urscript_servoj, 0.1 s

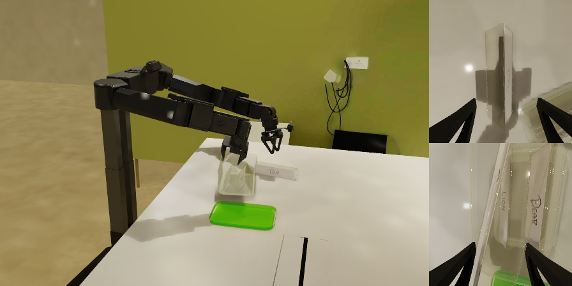R joints -89 18 110 -52 -93 73 62, 490 -97 130, -28 18 -94, 94 26 -23, 60. L joints 69 -21 -69 64 77 32 -70, 621 130 112, 26 -20 -94, -10 -98 18, 74. Camera 992 -1666 807, -32 88 -34, 94 34 0
servoj([-1.5504, 0.3165, 1.9272, -0.9043, -1.6231, 1.2820, 1.0809]) # right
rq_move(103) # right
servoj([1.2011, -0.3713, -1.1978, 1.1120, 1.3504, 0.5663, -1.2182]) # left
rq_move(65) # left

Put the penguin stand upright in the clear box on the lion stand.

servoj([-1.5537, 0.3120, 1.9209, -0.8935, -1.6200, 1.2768, 1.0787]) # right
rq_move(143) # right
servoj([1.1794, -0.3581, -1.2044, 1.0867, 1.3550, 0.5563, -1.2069]) # left
rq_move(68) # left
